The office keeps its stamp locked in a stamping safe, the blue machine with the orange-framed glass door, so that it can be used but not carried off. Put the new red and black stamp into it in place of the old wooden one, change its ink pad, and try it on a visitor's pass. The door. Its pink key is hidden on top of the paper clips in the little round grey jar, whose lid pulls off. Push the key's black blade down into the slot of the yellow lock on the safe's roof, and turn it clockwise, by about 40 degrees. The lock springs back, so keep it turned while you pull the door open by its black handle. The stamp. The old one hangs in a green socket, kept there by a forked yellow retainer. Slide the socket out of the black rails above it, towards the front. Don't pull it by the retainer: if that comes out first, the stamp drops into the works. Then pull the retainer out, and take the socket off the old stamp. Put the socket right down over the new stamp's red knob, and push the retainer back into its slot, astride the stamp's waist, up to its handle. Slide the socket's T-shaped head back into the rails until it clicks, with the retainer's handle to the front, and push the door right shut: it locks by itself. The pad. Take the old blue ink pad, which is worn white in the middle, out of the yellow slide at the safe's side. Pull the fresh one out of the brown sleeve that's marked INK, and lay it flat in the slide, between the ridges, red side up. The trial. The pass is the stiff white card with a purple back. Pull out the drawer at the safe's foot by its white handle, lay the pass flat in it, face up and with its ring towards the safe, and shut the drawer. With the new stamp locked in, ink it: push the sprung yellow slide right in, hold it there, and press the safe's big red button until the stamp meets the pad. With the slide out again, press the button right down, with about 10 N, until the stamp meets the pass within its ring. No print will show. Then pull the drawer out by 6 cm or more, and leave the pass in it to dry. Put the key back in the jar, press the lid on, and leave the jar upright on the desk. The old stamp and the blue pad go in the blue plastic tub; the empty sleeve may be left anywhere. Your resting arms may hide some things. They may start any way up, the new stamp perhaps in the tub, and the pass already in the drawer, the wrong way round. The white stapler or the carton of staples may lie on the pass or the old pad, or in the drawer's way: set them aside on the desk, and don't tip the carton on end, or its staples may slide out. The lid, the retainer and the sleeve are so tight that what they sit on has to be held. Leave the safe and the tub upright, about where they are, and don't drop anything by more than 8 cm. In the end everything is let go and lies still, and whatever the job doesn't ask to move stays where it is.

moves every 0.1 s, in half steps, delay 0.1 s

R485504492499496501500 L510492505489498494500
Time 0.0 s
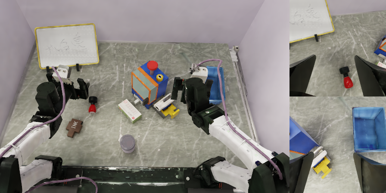C559 R553692378505542590600500494091 L438690385524516596597495477091

R469508487497494500500 L521484511479498486500
R446514476496490501500 L529472517470496482480
R426520467493486501500 L536464519466496477480
R438520470493492501500 L529480511468494480486
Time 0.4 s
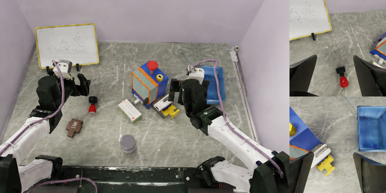C559 R545693376498544590600501502091 L441686387525524594597487478072

R442522472493494501463 L527494503465494483500
R440518473496496501463 L526500498464494484500
R428516471496494501473 L528492501464492484500
R447508481 L520488501475494488500
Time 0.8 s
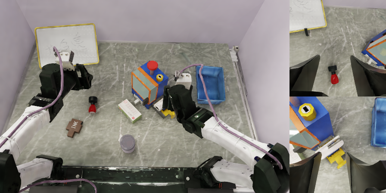C559 R534698370491549587599501510054 L445684389525536590595476483071

R445504485500500503500 L520488498475492488500
R441494489503502503500 L521490497472492487500
R420494484504498504500 L530482500470492484500
R435486491504500504500 L525480501478494488500
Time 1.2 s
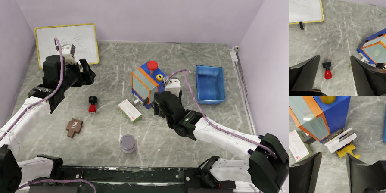C559 R526703366488552585599500514054 L448683389525545586594470488071

R438486494505502506500 L523484498476492489500
R435484497507504507500 L523486495472490490500
R415488491505500506500 L530480500469488490500
R431488493505500506500 L524482500476490492500
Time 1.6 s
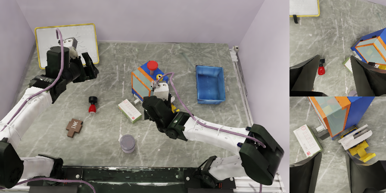C559 R514706362484554583598500519054 L452679390526554580593463495071

R432486497505504506500 L521486497475490493500
R431486496507506507500 L520488495472488493500
R411488492507504507500 L527480500469486493500
R432490491505502506500 L523484498478488493500
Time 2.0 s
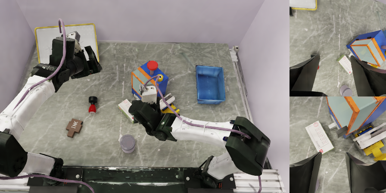C559 R505708360482555582598500521054 L455677391525561575591460503071

R435492494507506505500 L521486497476488495500
R432490497508508503500 L520488495472486496500
R411492495510508505500 L525480504471484494500
R432494494508508503500 L520484501478488496500
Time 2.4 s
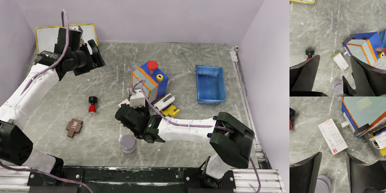C559 R494710357480555581597501523054 L459674392523568569590457512071

R438496497508510503500 L513494494479488498500
R438496503510512502500 L509496489479490500500
R416496503510512502500 L516488496480490499500
R435498500508510500500 L513490496486492499500
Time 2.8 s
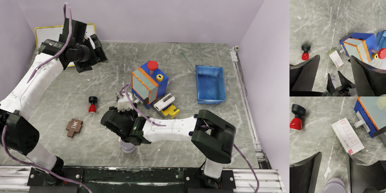C559 R481714356481554582598501522054 L462671394522575563588457521071

R439502502508512500500 L506498492490494501500
R440500509510514499500 L501502489493496504500
R421502515511516501500 L500498492
R440500509510512499500 L502496496
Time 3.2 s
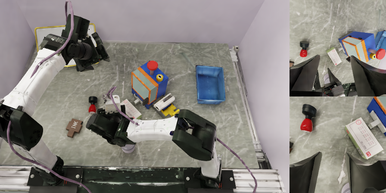C559 R472716356483553583598501520054 L462671393521577560587458524071

R446506512510514499500 L503494497
R452502519511516498500 L503494500
R441498527513518499500
R460498518511514498500
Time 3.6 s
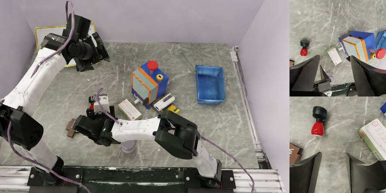C559 R459720358486552585599502515054 L463671393520577560588459525071

R475500512510512496500
R481494509510512496500
R474490513510512499500
R474490513510510499500
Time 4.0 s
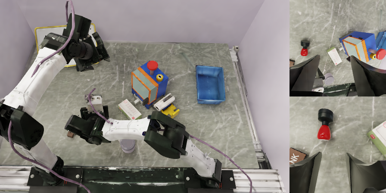C559 R454722360489551585599502512054 L463671393519578560588459525071

R483494508510510496500
R487492506509510495500
R487490506510508496500
R487490506510508496500
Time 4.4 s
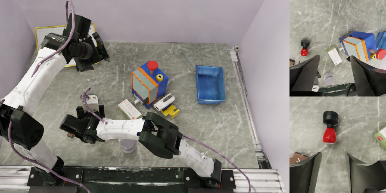C559 R451724361491551586600501509054 L463671393519578560588459525071

R490490507510508496500
R491488505510508496500
R497486503510506496500
R503484500507506496500
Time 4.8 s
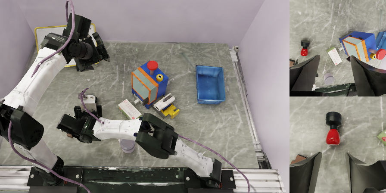C559 R449725362493550586600501508054 L463671393519578560588459525071

R501482501509504498500
R500482500509504498500
R499484501509504498500
R499484501509504498500
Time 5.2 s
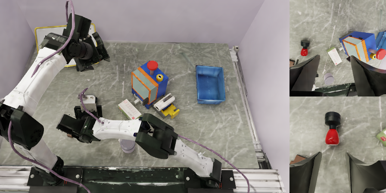C559 R450724362494550587600500507054 L463671393519578560588459525071

R500490500506502497500
R504498502
R504502502
R504504502
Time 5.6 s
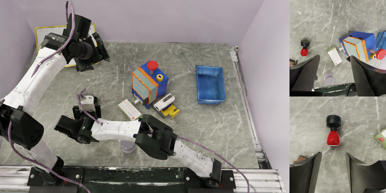C559 R449722362495547588600499506054 L463671393519578560588459525071

R501504501
R501504501
R501504501
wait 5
R497512514499502501500
R495522527
R493520525
R490514534
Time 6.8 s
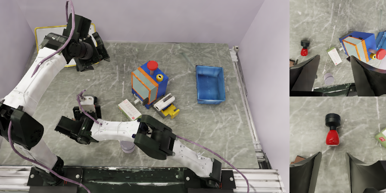C559 R450726363497547588600497506054 L463671393519578560588459525071

R487502536500502508500
R480494535501500510500
R479496530501500510500
R481496523500498508500
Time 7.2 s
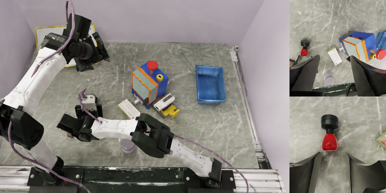C559 R450728367498547588600496504054 L463671393519578560588459525071

R482496522498498507500
R483494523498498507500
R483494526498498507500
R483496526497498508500
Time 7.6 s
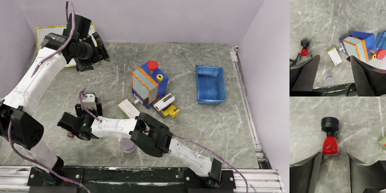C559 R450729369499546589600496503054 L463671393519578560588459525071

R484496521497496508500
R484494515497496508500
R484490509500496508500
R484492506498496507500
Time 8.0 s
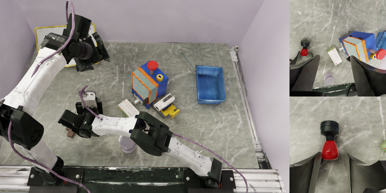C559 R450730371499547588600497503054 L463671393519578560588459525071

R486492505498496507500
R488492505498498507500
R488492505498498507500
R491492505
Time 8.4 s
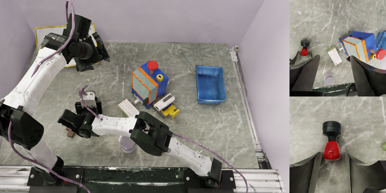C559 R449730371497547588600498504054 L463671393519578560588459525071

R494492505
R496492504
R496492501
R497492500
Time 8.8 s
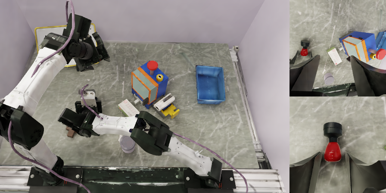C559 R448730372496548588600500505054 L463671393519578560588459525071

R497492500
R499494499
R499494499
R500496500
R499496499
R500496500
R500496500
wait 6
R501498499500500500467
R501498499500500500467
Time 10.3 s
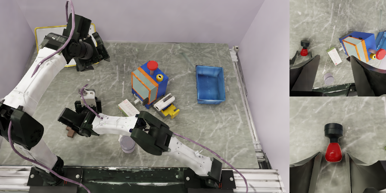C559 R448730372496547588600500505045 L463671393519578560588459525071

R501498499500500500476
R501498499500500500487
R501498499500500500487
R501498499500500500487
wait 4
R501486499
R501474499
R501448499
R501422499
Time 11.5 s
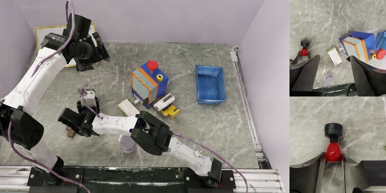C559 R448729372496548588600499505035 L463671393519578560588459525071

R515404484499494493490
R527394470496488487490
R530414470495488486490
R546446455493482474490
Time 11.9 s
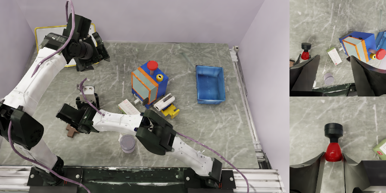C559 R450718371496548588600498506035 L463671393519578560588459525071

R556482440489478464490
R557514437488476460490
R555508430486474458490
R555494430486472461490
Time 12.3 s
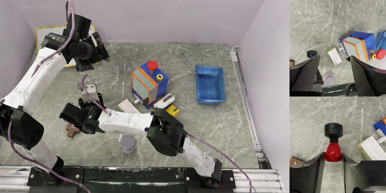C559 R458712364495552585598485515035 L463671393519578560588459525071

R551490440489476467490
R555484439489472467490 L507514493493496498500
R558484436489470464490 L515530489487494498500
R551496446490474466490 L513530488487494498500
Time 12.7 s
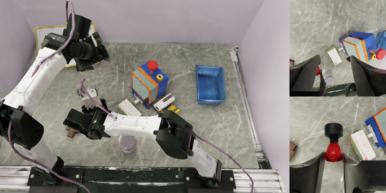C559 R466709356493557582592473527035 L464671393519578559587458526071

R550496448489472464490 L521552478480490499500
R552500450489472464490 L525570469472486502500
R556506454489474464490 L524576464469486501500
R556502457489476464490 L524596459463484507500
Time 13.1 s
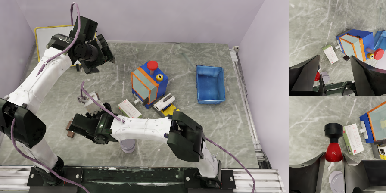C559 R472707350491560579585463537035 L469674392521580556585457530071

R551500461487476465490 L518606454458480511500
R554502461488474463490 L518608448458478514500
R544506468489480470490 L506586456465482513500
R544506471489480470490 L503586453465480515500
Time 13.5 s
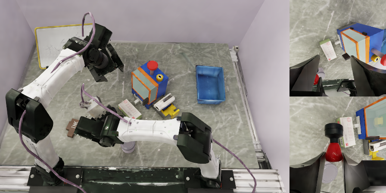C559 R480705346492565575575454548035 L477687388517589543583464542071

R545508472487480468490 L503586453467478517500
R555508471486478464490 L509598448464476520500
R546508474489482470490 L505584452469482520500
R551506475489482467490 L502584452469482523500
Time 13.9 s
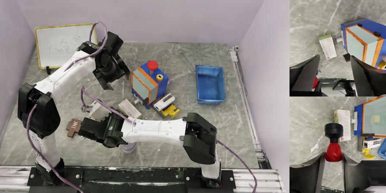C559 R484704344493569573567449554035 L481696384513593535581470550071

R555508477486480464490 L499584452471480524500
R558510477486480461490 L499584452469480526500
R569508478482476454490 L505584449470480527500
R577506481481474450490 L505576452473478527500
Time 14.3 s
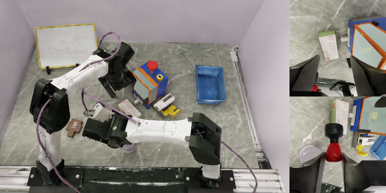C559 R491704341497573569554444562035 L487710379503598522579484559071

R587508485478474444490 L500558462480480526500
R594508490477474442490 L494546467485484525500
R598510497473476441490 L481526474489488521500
R603512503470478441490 L471514477491490519500
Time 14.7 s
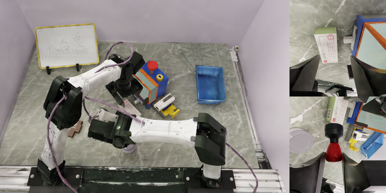C559 R499703340503577563536440571035 L492717376498599516576491564071

R605512502466478442490 L467504482492494515500
R606512500461480443490 L467502484492496515500
R608512496457480444490 L468504483492496515500
R609512495456480446490 L468504483492496515500
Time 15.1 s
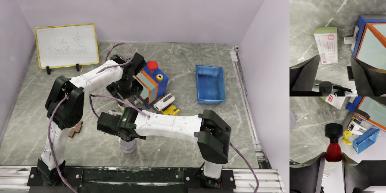C559 R513704342517583553515445582035 L491717376496599516575493566071

R614514491454480447490 L470506484494498514500
R615514487451480447490 L477506486494498511500
R616516481451480450490 L483504491495500507500
R616518478450482451490 L490504495
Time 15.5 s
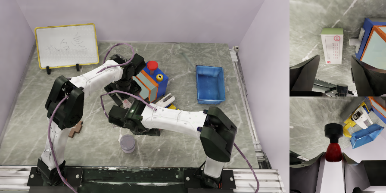C559 R527705343531586540499459591035 L488718374490599513574498567071

R590514477458486460490 L496504498
R589516473459488464490
R585520471462490470490
R592522467460492471490
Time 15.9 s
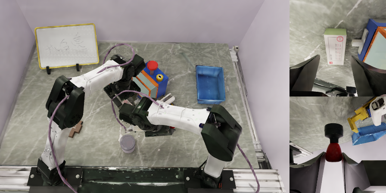C559 R537707342540587530490472595035 L488718373489599512574500567071

R568514473468494477490
R553512475471496480490
R548512475472498482490
R554514473472500482490
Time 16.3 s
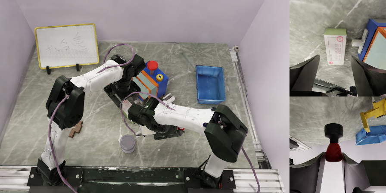C559 R546710340545586522485483597035 L488718373489599512574500567071

R552512474474502483490
R545508475475500485490
R534506477479500486490
R532506479479500486490
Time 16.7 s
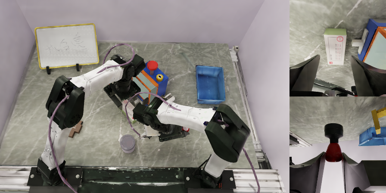C559 R550711339548586517485489598035 L488718373489599512574500567071

R534506477479502486490
R538506476479502486490
R538506476478504488490
R534504477481502488490
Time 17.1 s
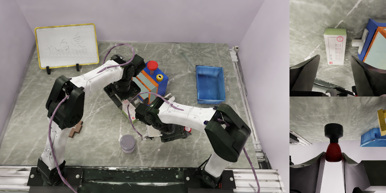C559 R552712339549586514485492599035 L488718373489599512574500567071

R526504479482502489490
R522502480485502489490
R519502480485502489490
R518502481486502491490
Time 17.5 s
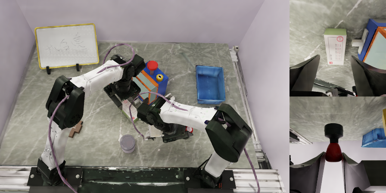C559 R554712339550586512485494599035 L488718373489599512574500567071

R519502480486502491490
R518500481486502491490
R516498485489500491490
R512498489492500491490
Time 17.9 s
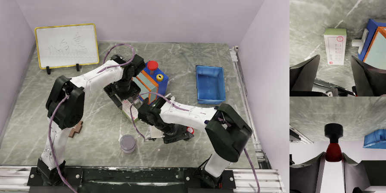C559 R555713337551586509486497599035 L488718373489599512574500567071

R507500493495500494490
R504502496
hold
hold
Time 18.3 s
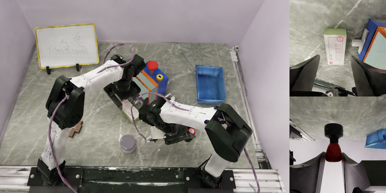C559 R556712336553585507486500599035 L488718373489599512574500567071

hold
hold
hold
hold
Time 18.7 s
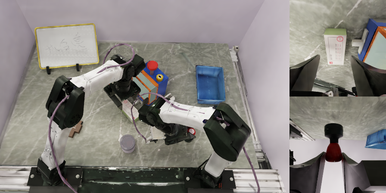C559 R556712336553584507486501599035 L488718373489599512574500567071

R500514503501500499490 L505506493502500493500
R498526504502500496490 L509512486502500487500
R498538504 L514516482504502483500
R491544508 L522500488509502478500
R488538511508500503490 L527486500514502474500
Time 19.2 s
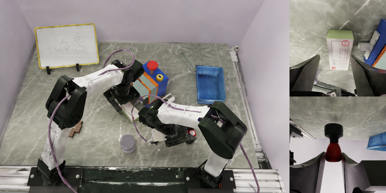C559 R558716335557582503486505599035 L487725370492599509574500567071

R487534512511500506490 L527490500514502474500
R487524512511500506490 L525496504512502481500
R487514512510500505490 L520498507511500485500
R487508512510500505490 L517496509510500488500
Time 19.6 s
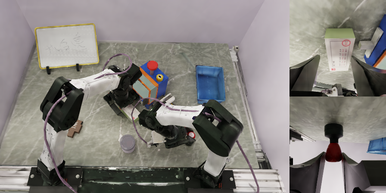C559 R558720335557582504486505599035 L489728369499599511574494567071

R488504511510500505490 L515492508508500490500
R488504511510500505490 L512492508507500493500
R490502512510500505490 L512492508507500493500
R491502511508500503490 L510498508507500493500
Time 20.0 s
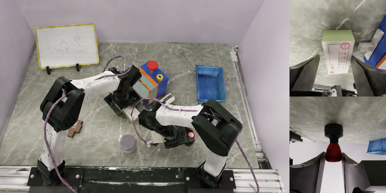C559 R557720335557582504486504599035 L490729369500599512574491566071

R494500508507500502490 L508502503506500495500
R495500507506500503490 L508498503504500496500
R494500505 L507490505504500496500
R496500504 L508490503
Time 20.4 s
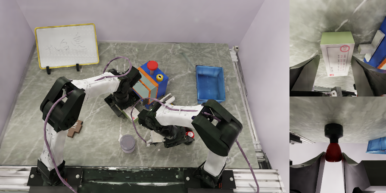C559 R557721336556582506487502599035 L490731369501599513574490566071

R496500501 L506490503
R496500501 L506490503
R496500501 L506490503
R496500501 L507490502
R496500501 L504490502
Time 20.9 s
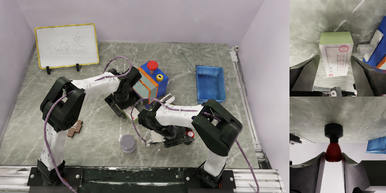C559 R557721336556582506487501599035 L490731370502599514574489566071

R496500501 L504490502
R496500501 L503490500
R496500501 L503490500
L503490500
R496500501 L503492500
R496500501 L503496500
hold
